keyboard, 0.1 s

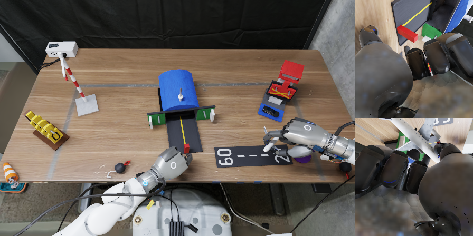R 304 705 331, -41 90 15, 48 36 -80, 12, tips -75 -152 220, -74 -172 221, -38 -138 130, -17 -140 127, 0 -150 119. L 3 816 324, -2 80 60, 68 -42 59, 63, tips -64 135 221, -64 211 221, -22 148 125, -2 150 121, 15 159 110. Camera 869, 0 85 53, 100 0 0

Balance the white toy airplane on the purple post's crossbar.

R> d4 r2 s1 e1 x12 L> z2
